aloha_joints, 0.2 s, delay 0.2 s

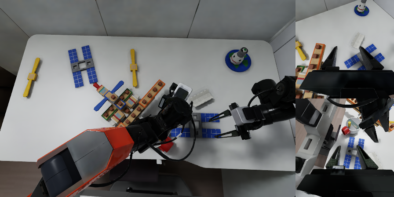R joints -3 121 -79 67 53 -118, 276 -185 154, -24 77 -59, 96 28 -3, 45. L joints -54 131 -73 -26 20 -13, 381 -86 113, 72 -43 -55, -48 -87 6, 65. Camera 178 23 690, 32 2 -95, 8 -100 0
[-0.938, 2.283, -1.282, -0.457, 0.344, -0.233, 0.69, -0.053, 2.104, -1.373, 1.164, 0.933, -2.053, 0.47]

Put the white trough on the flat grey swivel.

[-0.857, 2.503, -1.517, -0.514, -0.072, 0.092, 0.69, -0.053, 2.104, -1.373, 1.164, 0.933, -2.053, 0.47]
